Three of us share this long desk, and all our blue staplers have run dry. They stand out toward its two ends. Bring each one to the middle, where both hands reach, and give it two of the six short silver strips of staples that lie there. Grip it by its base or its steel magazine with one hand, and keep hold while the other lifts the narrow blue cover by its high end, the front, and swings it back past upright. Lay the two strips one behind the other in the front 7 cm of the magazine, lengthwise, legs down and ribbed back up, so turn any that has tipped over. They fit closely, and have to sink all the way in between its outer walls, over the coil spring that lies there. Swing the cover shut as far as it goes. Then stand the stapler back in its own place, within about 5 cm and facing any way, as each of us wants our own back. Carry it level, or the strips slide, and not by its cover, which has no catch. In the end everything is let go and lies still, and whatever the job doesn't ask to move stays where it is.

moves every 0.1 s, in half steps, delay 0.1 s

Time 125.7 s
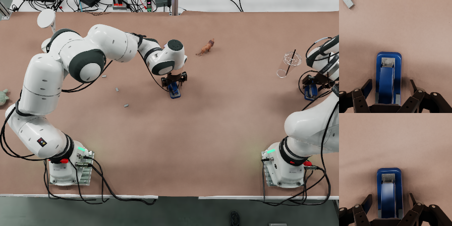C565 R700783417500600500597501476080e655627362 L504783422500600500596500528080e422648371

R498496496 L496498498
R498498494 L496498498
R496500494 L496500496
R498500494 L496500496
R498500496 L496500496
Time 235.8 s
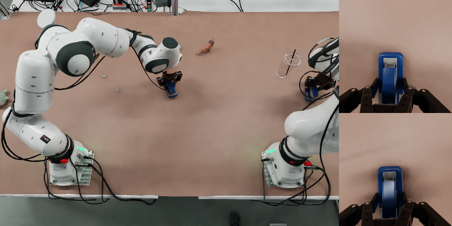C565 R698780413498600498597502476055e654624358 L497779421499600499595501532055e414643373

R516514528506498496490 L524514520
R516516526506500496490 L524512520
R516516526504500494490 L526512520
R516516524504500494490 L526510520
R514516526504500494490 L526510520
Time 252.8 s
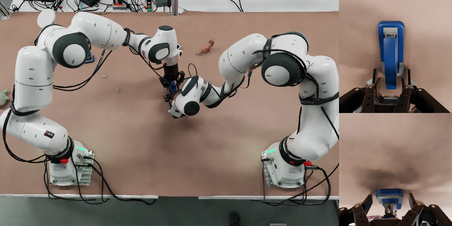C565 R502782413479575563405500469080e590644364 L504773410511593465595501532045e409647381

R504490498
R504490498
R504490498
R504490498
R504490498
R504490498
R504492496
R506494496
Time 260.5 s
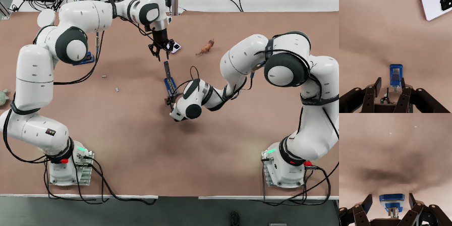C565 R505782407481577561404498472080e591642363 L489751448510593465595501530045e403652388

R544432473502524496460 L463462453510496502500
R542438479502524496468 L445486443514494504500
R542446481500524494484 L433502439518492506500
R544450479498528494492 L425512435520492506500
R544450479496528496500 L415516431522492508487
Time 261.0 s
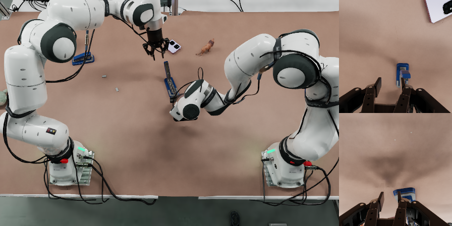C565 R514777404494579561400498493033e594636358 L481747444508596473595500530045e398641381

R544448479496528496500 L409516431524490508487
R544448479496528496500 L411514433526490508487
R546446481496528496500 L409518435526488508500
R548448479494528498500 L409522437526488508500
R546448479494528498500 L413524439524488508500
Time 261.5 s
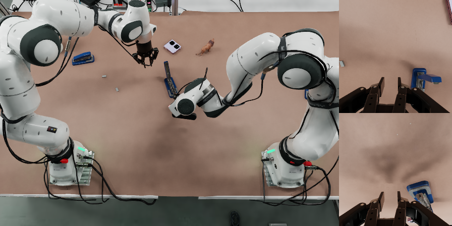C565 R522775404508582557401499516032e596634357 L467753436504599486595500531032e392628370

R546450481494528498500 L413526441524488508500
R546450481494530498500 L415528445526488508500
R542452481494528500500 L417526447526488508500
R540452481496530500500 L417526447526488506500
R538454483496530502500 L419524447524488506500
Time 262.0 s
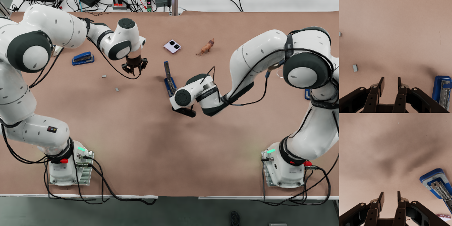C565 R530772404520585549408500538032e599632356 L451761429498600500594502534032e389622360

R536454483494528502500 L423522447524488504500
R532456486494528502500 L425522447524488504500
R530456488494530502500 L425522445524488504500
R526458490494530502500 L427520445524488504500
R520458492494530504500 L429520445524488504500
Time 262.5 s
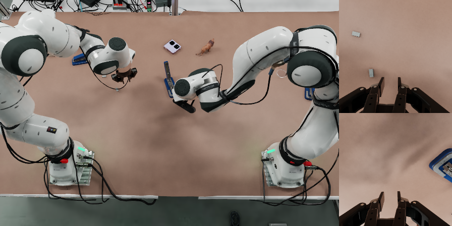C565 R537770405529587539419500559032e602630356 L435770423492599513593503536032e388619356

R514460494494530504500 L431520447524488502500
R510460496494528504500 L435520447522490500500
R510462502494534506500 L461508457514490498500
R510464506494540508500 L486496468508490494500
R510466510492544508500 L504486480506492494500
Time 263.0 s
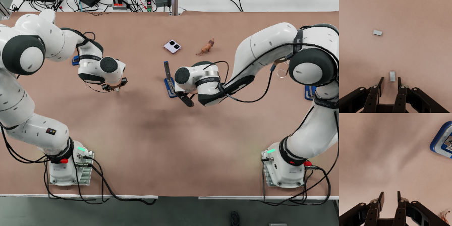C565 R543769407534590528437500577032e604630357 L421777416486596525592504538032e386619355

R508468514492546510500 L512482484504494492500
R506470516492546510500 L512482484504494492500
R504474516494546512500 L512482484504494492500
R502476514494546512500 L506484486504494494500
R500478514494548512500 L502486488
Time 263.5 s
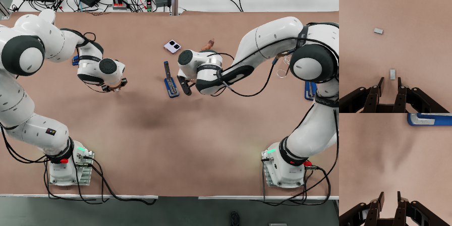C565 R548767412535593513467499594032e607630360 L422776415487596526592501540032e386619354

R498480514494548512500 L500492492
R498480516494546514500 L498496498
R496482516496546514500
R496482516496546514500 L500504502
R492482516498546516500 L502506502
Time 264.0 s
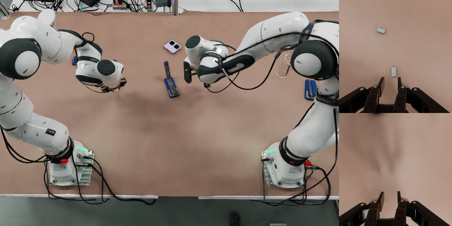C565 R552766417531595500502499600032e610630362 L422774414488595527591500541032e385617351

R490482518500546518500 L502506502
R490482520502546518500 L502506502
R492480520502546518500 L502506502
R492478520504546518500 L502506502
R492476520504546516500 L502506502
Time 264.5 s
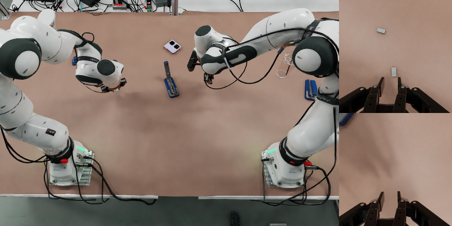C565 R556767423522597492537499593032e613630364 L422774414488595527591500541032e385617351

R494474518506546516500 L502506502
R496474516508546516500 L502506502
R498472516510546516500 L502504502
R502470514510546514500 L504504504
R504468512510546514500 L504502506
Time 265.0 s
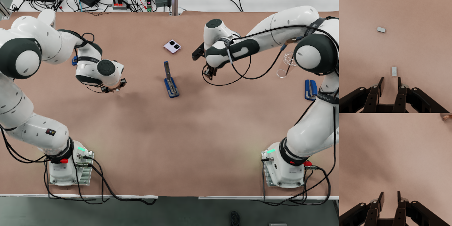C565 R558768429512599490567499574032e615630366 L422774413488596527591500541032e385617352

R506464512512546512500 L502500506
R500464504510530510500
R498464500510528510500
R496464498510526510500
R496466500510526508500
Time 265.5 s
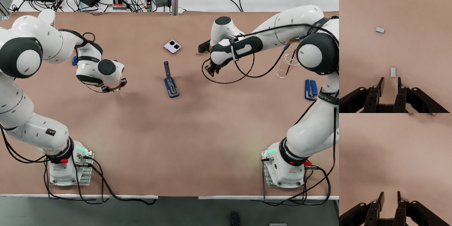C565 R561767434505600493585499552032e617629365 L422775414488596527591500541032e386618352

R494466496508516506500
R494466496508514506500
R492466498508516508500
R494466500510518508500
R496466498510518508500
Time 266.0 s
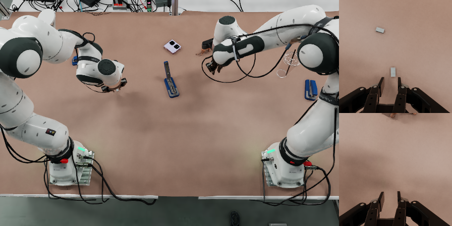C565 R563767437503600496593499537032e618629364 L422775414488596527591500541032e386618352

R492466492508510506500
R488466488504502506500
R484464484504496504500
R482466486504494504500
R484466486504494504500
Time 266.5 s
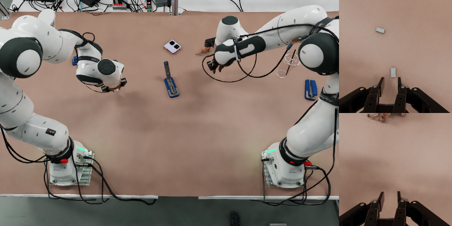C565 R565767438502600498596499528032e618628364 L422775414488596527591500541032e386618352

R484466486504494504500
R486468486504494504500
R490476488502494502500
R498488492
hold
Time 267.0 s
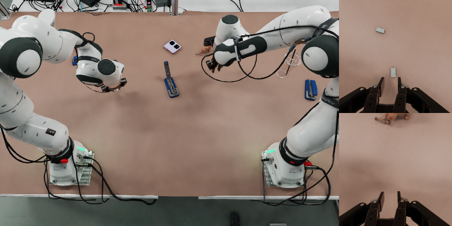C565 R562763436500600500596500530032e619626360 L422775414488596527591500541032e386618352

R504506502
R502508506
R498506506
R494506504
R492506504
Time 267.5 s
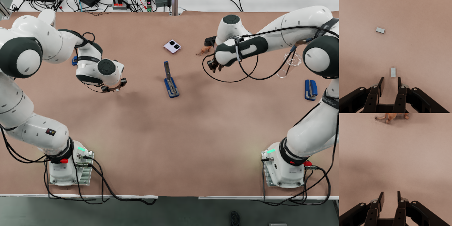C565 R563762435501600500595499531032e619625359 L422775414488596527591500541032e386618352

R492506504
R492506504
R494506504
R494506504
R494504504
R494502504
R496502504
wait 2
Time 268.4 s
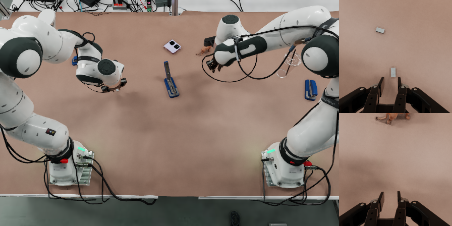C565 R562763436500600500595500531032e618626360 L422775414488596527591500541032e386618352

hold
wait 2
L498508506500498500507
L496518512500494500507
L496526518500492500507
L498534522500490500500
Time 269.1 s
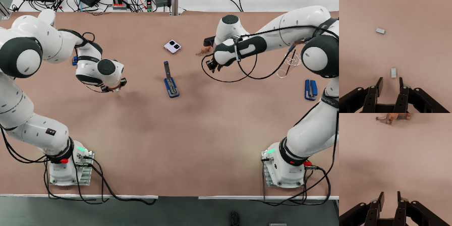C565 R562763436500600500595500531032e618626361 L421775415488596527591500541039e386618353

L502534524498490500500
L504538520498492500500
L502538518498492500500
L502534514500492500500
L502532512500494500500
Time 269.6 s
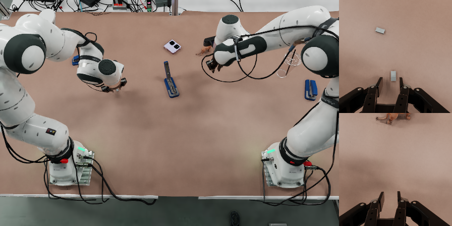C565 R562763436500600500595500531032e618626361 L421778416487596526590500543039e386620357

L504528512
L504524512
L504522512
L504520512
L504520510
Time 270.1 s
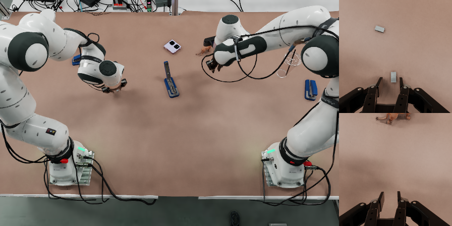C565 R562763436500600500595500531032e618626361 L421780416487596526590500543039e387621359

L506520510
L506522510
L506520510
L506518510
L506518510
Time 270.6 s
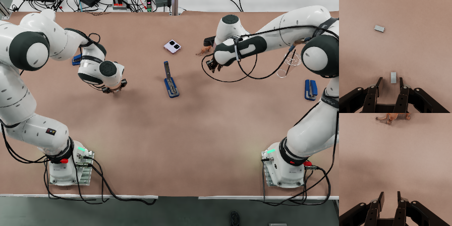C565 R562763436500600500595500531032e618626361 L421781416487596526590500543039e387621360

L506516510
L506516510
L506514508
L506512504
L504506502
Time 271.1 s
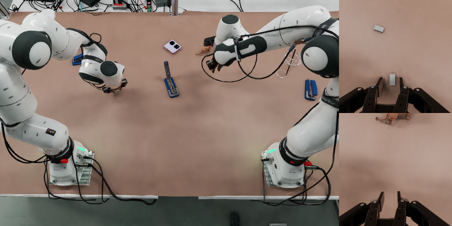C565 R562763436500600500595500531032e618626361 L421783417487596526589500545039e388622362

hold
hold
L498502496
L498502496500500500461
L498502496500500500461
